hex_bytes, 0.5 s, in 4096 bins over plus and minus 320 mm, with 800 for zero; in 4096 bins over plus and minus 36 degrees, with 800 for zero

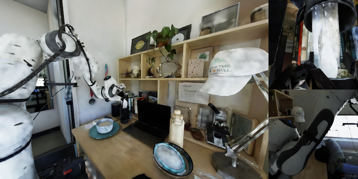R -103 232 905, 34 70 63, -89 2 45, 57. Camera 483, 0 13 99, 100 0 0

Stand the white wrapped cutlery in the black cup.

8868028788007FB802CEC
